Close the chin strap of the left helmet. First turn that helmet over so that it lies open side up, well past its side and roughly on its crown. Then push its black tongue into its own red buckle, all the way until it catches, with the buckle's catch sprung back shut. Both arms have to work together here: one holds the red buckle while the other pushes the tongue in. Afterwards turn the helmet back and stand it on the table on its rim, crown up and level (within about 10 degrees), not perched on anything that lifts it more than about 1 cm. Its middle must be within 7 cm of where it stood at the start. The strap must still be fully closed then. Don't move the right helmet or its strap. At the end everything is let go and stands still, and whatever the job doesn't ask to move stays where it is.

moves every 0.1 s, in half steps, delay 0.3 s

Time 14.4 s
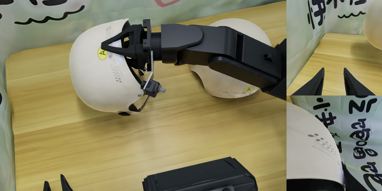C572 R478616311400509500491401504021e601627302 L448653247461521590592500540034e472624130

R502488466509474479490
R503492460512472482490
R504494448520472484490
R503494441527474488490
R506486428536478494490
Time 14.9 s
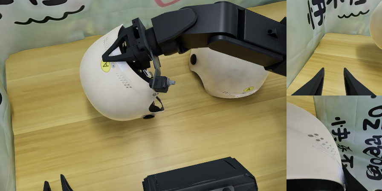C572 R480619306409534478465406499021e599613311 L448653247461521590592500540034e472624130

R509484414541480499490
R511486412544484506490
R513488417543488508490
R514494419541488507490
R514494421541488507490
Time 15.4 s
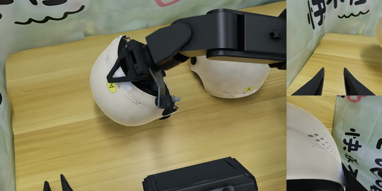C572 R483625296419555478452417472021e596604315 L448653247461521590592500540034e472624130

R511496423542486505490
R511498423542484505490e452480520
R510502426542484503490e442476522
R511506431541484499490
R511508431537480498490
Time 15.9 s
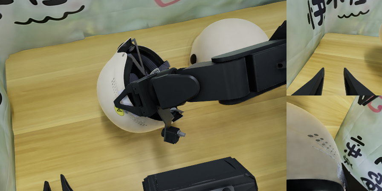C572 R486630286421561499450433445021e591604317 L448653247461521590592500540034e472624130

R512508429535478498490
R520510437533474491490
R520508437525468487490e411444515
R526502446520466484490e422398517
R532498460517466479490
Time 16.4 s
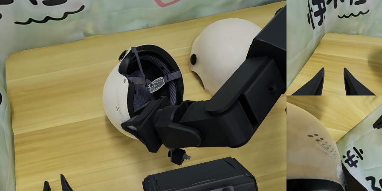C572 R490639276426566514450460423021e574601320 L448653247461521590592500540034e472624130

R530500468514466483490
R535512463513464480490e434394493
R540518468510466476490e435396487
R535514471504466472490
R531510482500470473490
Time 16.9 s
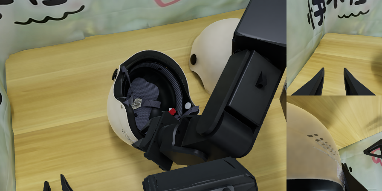C572 R496644267437577508464480409021e557581323 L448653247461521590592500540034e472624130

R527508490498474473490
R521512497504478474490
R515514497509480477490
R510510490506482483490
R508506490505484489490e480502496
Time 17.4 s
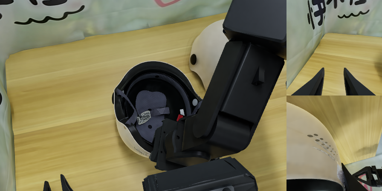C572 R506650262460592494484486402021e546561319 L448653247461521590592500540034e472624130

R507504495506488493490e492514500
R509506488501492494490
R511508480499488494490
R510508484504488493490
R509508488504488493490e480516498
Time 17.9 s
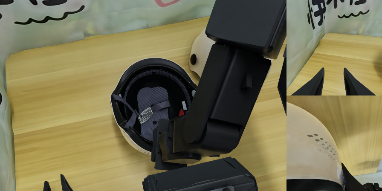C572 R508654263474596497492495400021e538558316 L448653247461521590592500540034e472624130

R507502487501492496490e497520503
R501498486
R503492486
R501490488
R501490488
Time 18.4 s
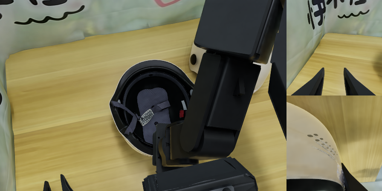C572 R509657262479598499499499400021e534560315 L448653247461521590592500540034e472624130

R501490488
R502492490
R506494493
R506496493
R503498497
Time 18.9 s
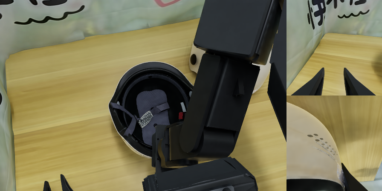C572 R509657261479598498499498400021e534561315 L448653247461521590592500540034e472624130

hold
hold
hold
R500502500500500500525
R500506502500500500525
R500478500500500500522
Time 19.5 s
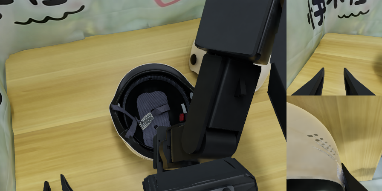C572 R510656260479598497500497400021e534561315 L448653247461521590592500540034e472624130

R504452501498500498505
R500434500e545448500
R501436504e549452499
R501438506498496498500
R501434521504488493500
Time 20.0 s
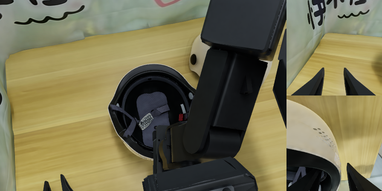C572 R509650261480598498501498400044e537555314 L448653247461521590592500540034e472624130

R494448552510484490500
R490472563509478486500
R490494580513482480500
R490500582513482480500
R490508582513480480500
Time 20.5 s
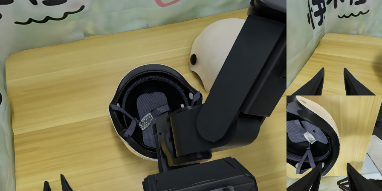C572 R511635263488599496517498401044e548535309 L448653247461521590592500540034e472624130

R489514586513480480500e513522517
R492524582511482480500e513544532
R488532563503488488500
R492530554505490489500
R498518538504498491500e514544528
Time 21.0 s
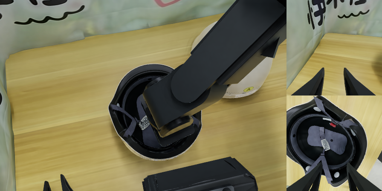C572 R511635279507599507543503410044e550529305 L448653247461521590592500540034e472624130

R495518532504498493500e523554534
R492524519495496497500
R497518530501496494500
R496514536505498495500e519540523
R500516529503498495500e523548526
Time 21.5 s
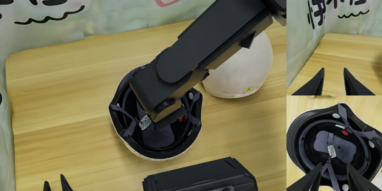C572 R510639286515598510552501415044e552538311 L448653247461521590592500540034e472624130

R496520516494500499500
R499514522501498496500
R498512528505500497500
R500512520e508526512
R503510515e510526512
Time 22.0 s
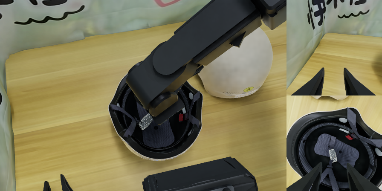C572 R510641290518598512557500418044e554545315 L448653247461521590592500540034e472624130

R499512506
R502508511
R500508510
R500508510
R501506506
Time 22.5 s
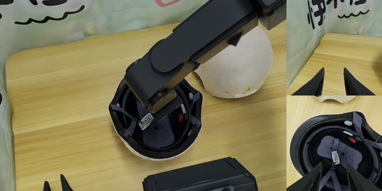C572 R510642292519597515559501419044e555547316 L448653247461521590592500540034e472624130

R503504505
R503502503
hold
hold
hold
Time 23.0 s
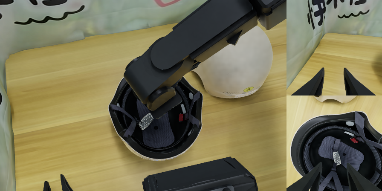C572 R510642294519597514557501418044e556548316 L448653247461521590592500540034e472624130

R491526484500490508493
R483550467502484517493
R496546456498486510495
R502546445498480510500e492568519
R487550450502476517500e492580519
R495548439493484511500
R497540456496486507500
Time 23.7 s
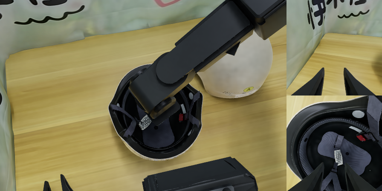C572 R507650292508598519562511422037e555556319 L448653247461521590592500540034e472624130

R494532480502486511500
R496538474498488508500e503558507
R500530473497490503500e506558508
R498524481495494503500
R498514502
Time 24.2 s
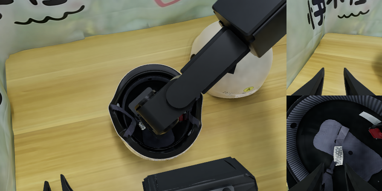C572 R504660287493597522568521430037e554569322 L448653247461521590592500540034e472624130

R499514506502498502500
R499516504e512526503
R502518500500498500500e516532502
R498518500
R495512505499500504500
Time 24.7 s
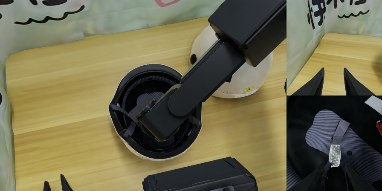C572 R503665284490597521571522434037e555577322 L448653247461521590592500540034e472624130

R495508505
R502504502
hold
hold
hold
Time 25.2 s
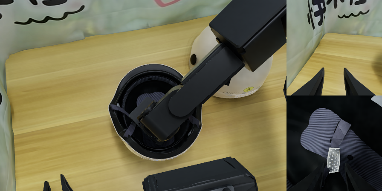C572 R503669285488597520571523434037e557582323 L448653247461521590592500540034e472624130

R498508502502498502500
R495516503
R499522504
R500516502
R499512504502500500500e508524500
R498514502e508528500
R497516497500502502500
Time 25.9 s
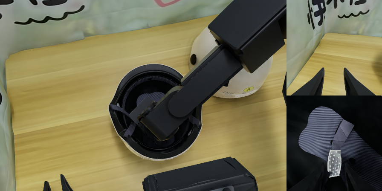C572 R502671286487597521571524434037e557584323 L448653247461521590592500540034e472624130

R493512505
R495508503
R498504502e480486500
Re482490498
hold
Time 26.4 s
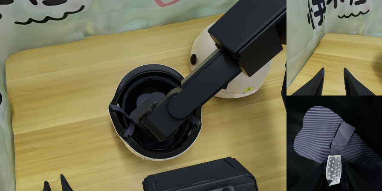C572 R502674286486597521571525434037e558588323 L448653247461521590592500540034e472624130

hold
hold
hold
hold
R498502502502500500495
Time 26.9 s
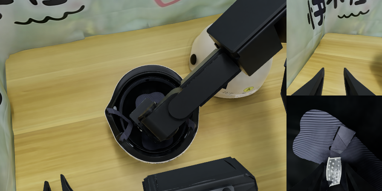C572 R502674286485597522571526434037e557587323 L448653247461521590592500540034e472624130

R498502502502500500495
R500502500500500500490
R498500502500500500490
R498500502500500500490
R496498499500500500490
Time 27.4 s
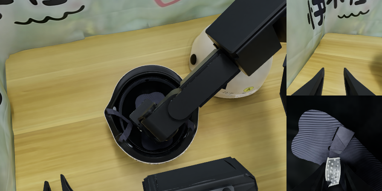C572 R502675286486596522571525435031e556586323 L448653247461521590592500540034e472624130

R496498501502500500495
R496498501502498502495
R498498500500500502495
R500498500500500500505
hold
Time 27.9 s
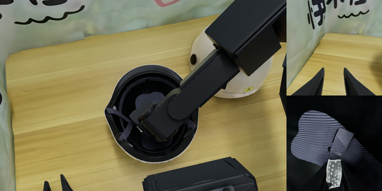C572 R502675286486596522571526435025e556586323 L448653247461521590592500540034e472624130

hold
hold
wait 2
R506470501492508500500 L500500500500500500491
R513442505484516498500 L500500500500500500491
R511418515485518503500 L500500500500500500495
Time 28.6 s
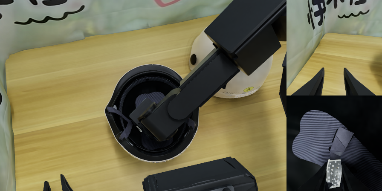C572 R502675287486596523571526435025e556585323 L448653247461521590592500540034e472624130

R516416518485520501500e577454503
R517430508484518500500e570472499 L520486519506508499500
R511438505483518502500 L541472538514516501500
R513448505487516501500 L549462548518518500500
R506444508489516502500 L546458549520518500500
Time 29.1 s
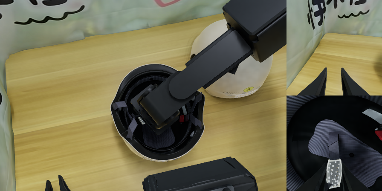C572 R504662289492599512562515423025e563576323 L449653248462521590592500539025e472625130

R508446502484518500500 L549458548520520500500
R505448505485518501500 L547460545518518500500
R502452511485520501500 L547460545518518502500
R498454510485522501500 L551458546520518500500
R495458515487522501500e520468492 L547462545518518500500
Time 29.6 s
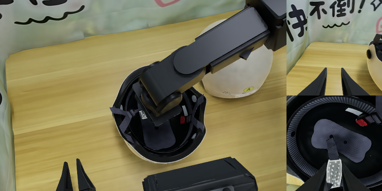C572 R505651288494600500552503414025e571570322 L459647257475511596597496526025e471632134

R495458515487522501500e518464492 L550466540515518497500
R496456518486524499500 L558466535513518497500
R495462513486522499500 L558468532511516496500
R493462515486522499500 L563474522505516495500e505530532
R493458513486524499500 L569476513500516492500e511522525
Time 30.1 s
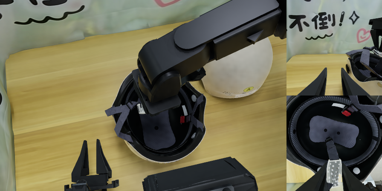C572 R504639287495599484537487408025e574563321 L473638268493496600600495507025e469643143

R492458517487522501500e519472490 L569478505498518491500
R495458515485522501500e519468490 L569482505493514494500
R494458517486524499500 L572486508487510495500
R495464515488522499500 L568484507488508491500
R499476514494514501500 L553496520484502498500e541526536
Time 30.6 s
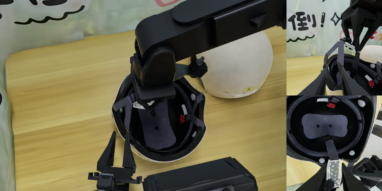C572 R502630286494595471521472406025e576559320 L489635271509498600599493491025e470649149

R501486513500506502500e513488495 L525498518489498502500e504530536
R504492511e513492495 L518488512e483528531
R504494511e513494497 L507502504e471516518
R504498509 L520512511493502505500
R505498507e511496496 L520510513493502505500e497522532
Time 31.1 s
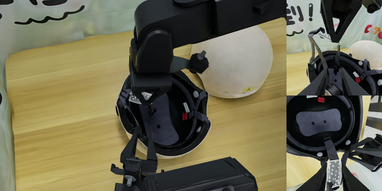C572 R500625287493593465512466407025e577555319 L500633274511508599599491489025e477653155

R505498507e511496496 L516506510e487522530
R505498505e507496497 L515508505e473520527
L522514511492502506500
L524516514490502508500
Re500494498 L522514511494502499500e497518530
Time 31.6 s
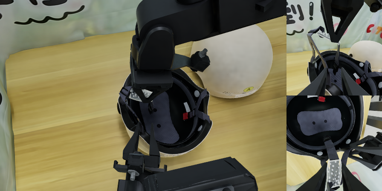C572 R501625288492593465510466407025e578554318 L501632276510511599599491491025e475657160

Re500494498 L517514508e476520532
L524518512493504505500
Re500498500 L519520508490504506500e491516529
Re500498500 L519518506494502501500e483516529
L524518512493502503500
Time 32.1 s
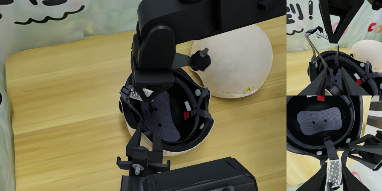C572 R501624288492593465510466406025e578554318 L502632277508514599600493493025e473661166

Re498496500 L521520507492504506500e488514528
L520524511491502504500
Re498496500 L523520509493504505500e489514530
L521526509490502506500
Re498496500 L523522507492506506500e488512528
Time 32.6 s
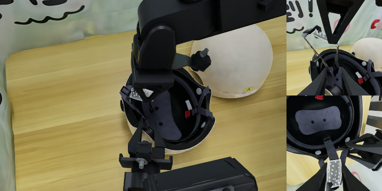C572 R501625288492593465510466407025e578554318 L503633279506517598600494495025e471664171

L521526509490504506500
Re498496500 L521522509493504505500e487512530
L521526509490502506500
Re498498500 L523524507492504506500e489510530
Re498498500 L518524504493504505500e481510529
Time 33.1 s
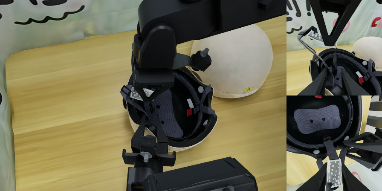C572 R501625288492593465510466407025e578553318 L504633280505520598600496496025e469667178

L523524507492506506500
L519526506492504508500
L519526506491502504500
L519524506493502503500
L517524506493502503500e502504511
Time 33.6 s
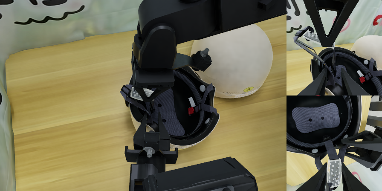C572 R501625289492593465510466407025e578553318 L505634282504522597600497496025e467668184

L518524504493502505500e500504510
L520522504493504505500
L518522504493504503500
L518522504493504503500
L518520504495504503500
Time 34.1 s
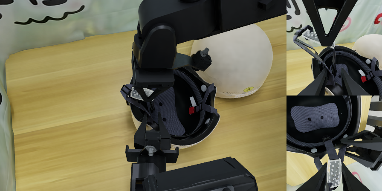C572 R501625289492593465510466407025e578553318 L505634282503523597600498497025e467669185

L518520504495504503500
R498498500497500485500 L514514501495504503500
R496496499497500469500 L509508498495504505500
R485494501500498463500 L505500495495504505500
R482494500500498463500e407450483 L501492494497504505500
R485494505498502463500e409446475 L497484493499504504500e486504517
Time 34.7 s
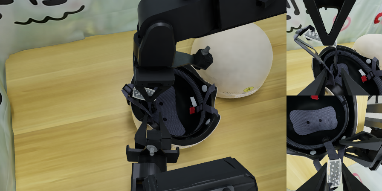C572 R503624289495593463507464407025e578552318 L505634282504523597600499497025e467669185

R489494512502500462505 L496480491501504504500e481504520
R490502510502500480500 L497482493505504505500
R493504505500502482505e447478482 L495484493505502503500
R498502502498502473500e436474475 L496486491503504505500
R500500500500500500505 L500500500500500500500
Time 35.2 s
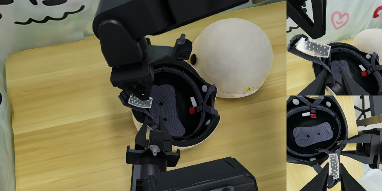C572 R500621288527588461496461408019e557541314 L505634280505528596600504494025e465669187

R500500500500500500505 L500500500500500500500
R520498502498500489500
R504504499501498494505
R498504498
R500504498500498498505
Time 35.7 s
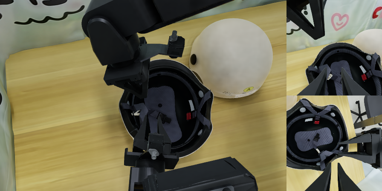C572 R500621288534584459491459409010e551538311 L505633279506527596600506493025e464669187

R500504498500500498505
R500504498
R500504498500498498505
hold
R500502500500500500505
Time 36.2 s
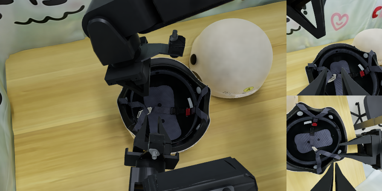C572 R501621288535584459490460409002e551538311 L505633279506527596600506492025e464669187

hold
hold
hold
hold
hold
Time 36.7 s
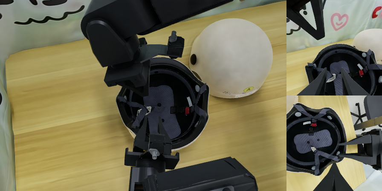C572 R501621288536584459490460409000e550538311 L505633279506527596600506492025e464669188

hold
hold
hold
hold
hold
